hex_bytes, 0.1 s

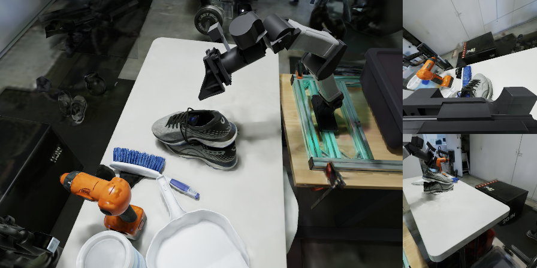R 13 529 523, -86 50 -12, 10 40 91, 50. Camera 768, 1 81 58, 100 -1 0

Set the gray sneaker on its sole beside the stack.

7C87FC85581F7CD7DB54E
